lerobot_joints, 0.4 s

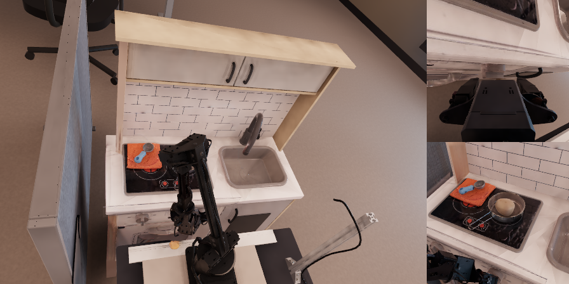R joints 33 38 74 58 -52 -23, 156 -22 -32, 48 -48 -73, -3 -85 53, 56. Camera -207 237 764, 61 -33 -72, -20 -94 27
{"j1.pos": 33.0, "j2.pos": 38.4, "j3.pos": 73.7, "j4.pos": 58.3, "j5.pos": -51.7, "j6.pos": -23.1, "grip.pos": 99}

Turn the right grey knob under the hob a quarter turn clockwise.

{"j1.pos": 41.2, "j2.pos": 48.3, "j3.pos": 67.8, "j4.pos": 70.2, "j5.pos": -55.4, "j6.pos": -28.5, "grip.pos": 100}
